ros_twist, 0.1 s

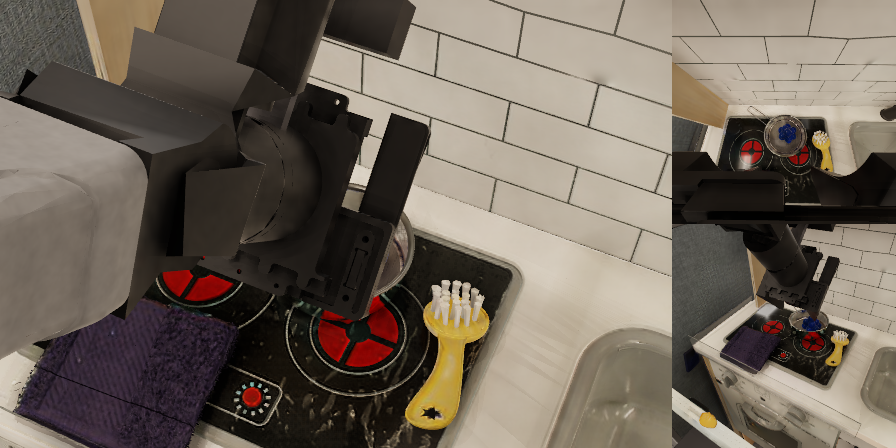R 381 -2 101, 65 1 -76, 1 -100 0, 74. Camera 75 -171 598, 54 25 -80, 42 -91 0

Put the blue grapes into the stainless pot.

twist: {linear: {x: 0.000, y: 0.000, z: 0.000}, angular: {x: 0.00, y: -0.02, z: 0.00}}
gripper: {position: 0.074}
